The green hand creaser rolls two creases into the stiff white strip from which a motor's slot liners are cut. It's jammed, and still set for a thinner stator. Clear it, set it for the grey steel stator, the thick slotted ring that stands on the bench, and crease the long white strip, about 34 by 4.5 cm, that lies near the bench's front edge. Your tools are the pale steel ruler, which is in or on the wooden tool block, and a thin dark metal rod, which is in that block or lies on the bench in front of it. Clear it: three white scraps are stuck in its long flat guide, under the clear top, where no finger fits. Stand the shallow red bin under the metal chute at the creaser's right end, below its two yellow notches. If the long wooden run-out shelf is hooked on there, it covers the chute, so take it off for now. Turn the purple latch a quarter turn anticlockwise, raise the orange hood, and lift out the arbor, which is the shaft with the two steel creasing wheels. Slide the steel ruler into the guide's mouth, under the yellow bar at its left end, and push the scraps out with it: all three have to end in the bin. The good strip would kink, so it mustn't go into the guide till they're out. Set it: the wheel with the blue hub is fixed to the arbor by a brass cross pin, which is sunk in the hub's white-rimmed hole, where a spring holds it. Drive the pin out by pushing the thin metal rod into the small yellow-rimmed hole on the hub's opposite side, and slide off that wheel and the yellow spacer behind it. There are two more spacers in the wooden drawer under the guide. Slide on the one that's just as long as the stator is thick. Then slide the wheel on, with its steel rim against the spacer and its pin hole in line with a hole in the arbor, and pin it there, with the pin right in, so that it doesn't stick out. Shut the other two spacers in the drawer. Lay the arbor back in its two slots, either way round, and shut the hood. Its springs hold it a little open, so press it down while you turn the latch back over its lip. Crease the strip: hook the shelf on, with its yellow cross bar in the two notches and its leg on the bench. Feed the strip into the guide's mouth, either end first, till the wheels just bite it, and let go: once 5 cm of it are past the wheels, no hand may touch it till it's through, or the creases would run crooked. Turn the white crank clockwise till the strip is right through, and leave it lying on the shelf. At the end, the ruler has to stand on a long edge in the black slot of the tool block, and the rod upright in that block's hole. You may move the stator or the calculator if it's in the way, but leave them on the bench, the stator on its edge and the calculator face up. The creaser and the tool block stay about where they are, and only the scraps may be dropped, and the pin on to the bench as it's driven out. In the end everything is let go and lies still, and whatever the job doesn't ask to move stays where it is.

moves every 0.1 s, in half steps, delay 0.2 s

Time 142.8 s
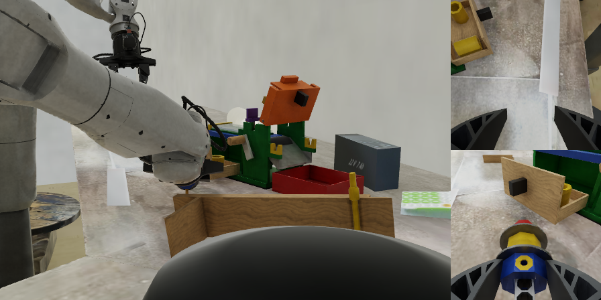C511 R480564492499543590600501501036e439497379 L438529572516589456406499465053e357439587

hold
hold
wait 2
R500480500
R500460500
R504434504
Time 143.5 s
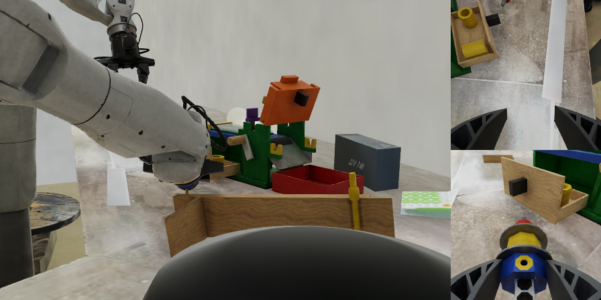C511 R480564491498543590600501501036e438497379 L438529572519587454408500462053e355440587

R504424504
R493428522495494490490
R483440539487488483490
R471444550489478485490
R468442554493474490490
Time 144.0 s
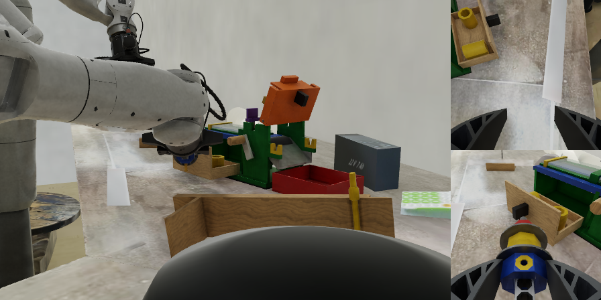C511 R479550494498547588600498503036e433502377 L439529572519586454408500462053e355440587

R471448550500472496490
R473452546506470498490
R489476523502482500490
R498496506
hold
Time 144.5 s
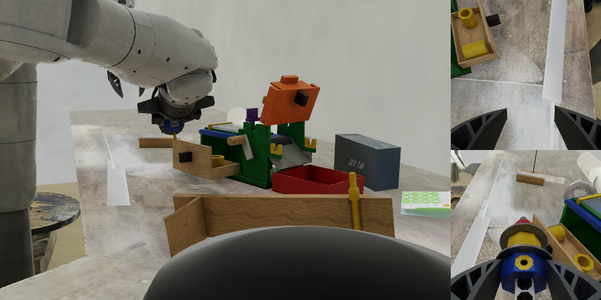C511 R472537506481548586596493525036e446488383 L439529572519586454408500462053e355440587

hold
R502500506e504498502
R505502520498500498490e519484515
R505504542496500494490e540468533
R497504568496498494490e560460554
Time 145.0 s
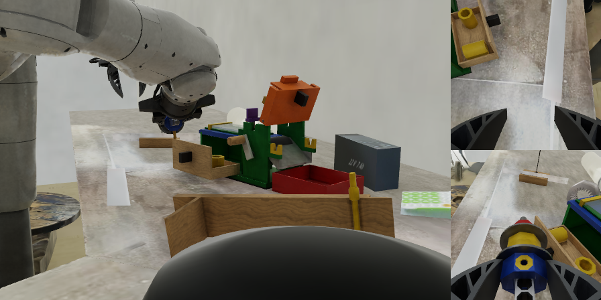C511 R472537507480548585596493527036e450485386 L439529572519586454408500462053e355440587

R480504596498494496490e575462577
R458506617502488500490e585474599
R431504633506486506490e584490613
R407502639509486509490e576508619
R391494632511486513490e564524616
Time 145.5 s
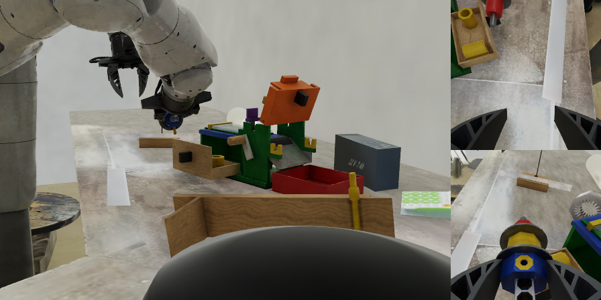C511 R468538529478549584595491529036e465478402 L439529572519586454408500462053e355440587

R391488612511488515490e547532603
R409486584511492515490e531532580
R441488550507494510490e517522549
R475494520e505510520
R496496506
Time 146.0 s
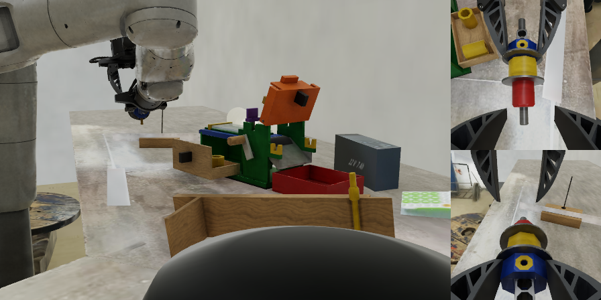C511 R445536556466538586593499537036e478483426 L439529572519586454408500462053e355440587

hold
hold
hold
L502506498500500500490
L502512494500498500490
L501516492498498500494
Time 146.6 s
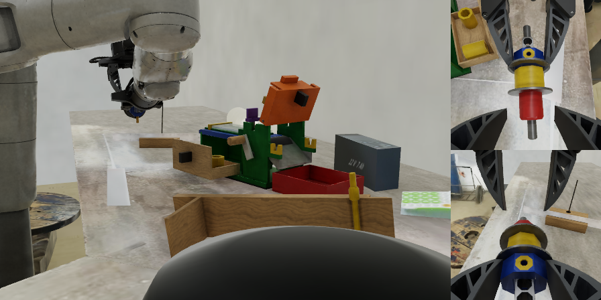C511 R443535558465538586593500538036e479484429 L439529572520586454408500462052e355440587

L500516494
L500516494
L500514494
L500512496
L500510496500498502500
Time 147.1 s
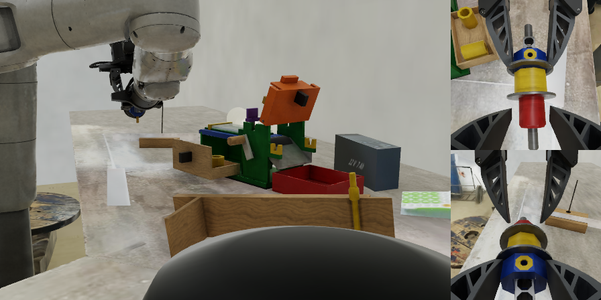C511 R443535558465538586593500538036e479484429 L439532570521586453408501461044e355441588

L500508496
L502508496
L502508496
L500508496
L500508496500498500500
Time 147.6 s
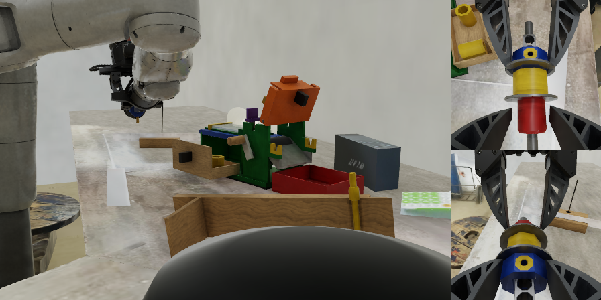C511 R443535558465538586593500538036e479484429 L440534569521586453408500460044e356441589

L500508498
L500506498
L500506498
L500508496
L500508496
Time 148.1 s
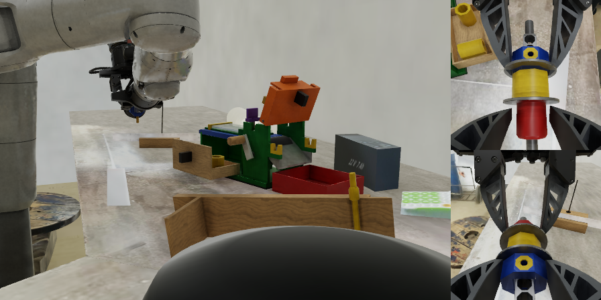C511 R443535558465538586593500538036e479484429 L440535569521586453409500459044e357441589

L500508496
L500506498
L500504500500500500467
L500502500500500500467
L500500500500500500480
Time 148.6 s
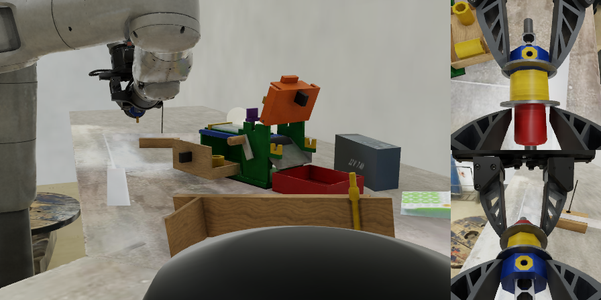C511 R443535558465538586593500538036e479484429 L440537568521586453409500459038e357441589

L500500500500500500486
L498500500500500500486
L498500500500500500486
hold
hold
hold
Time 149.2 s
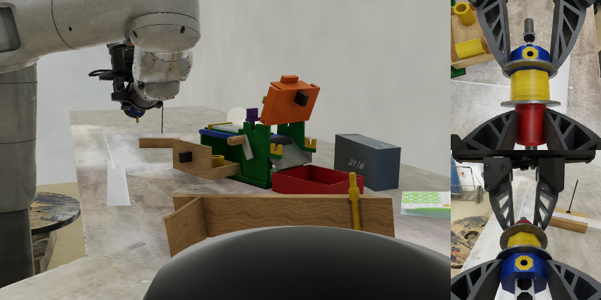C511 R443535558465538586593500538036e479484428 L440537568522586453409500459026e357441589

hold
R503500490494500498490
R509498481490500495490
R512498475494500496490
R512498473
R514500473
R512500473
R510500475
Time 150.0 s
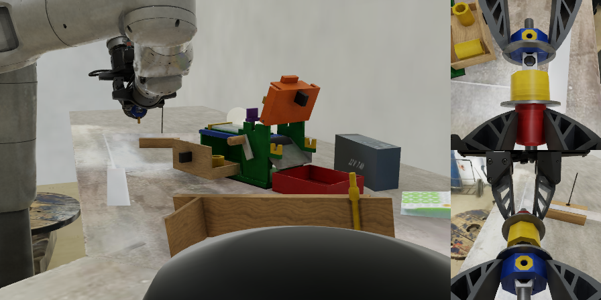C511 R445535553465542584593500538036e477482424 L440537568522586453409500459026e357442589

R509500479
R507500484
R507500484
R505502484
R505502484
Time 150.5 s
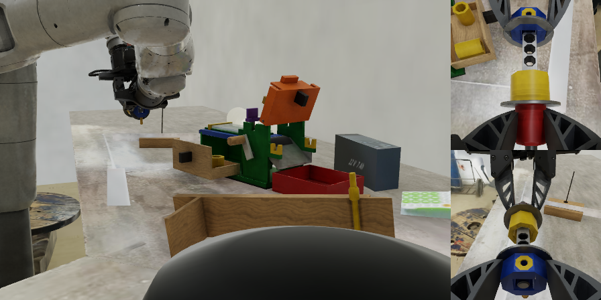C511 R448535548466542584593500538036e476482419 L440537568522586453409500459026e357442589

R505502486
R505500488
R503500488
R503502490
R503502490
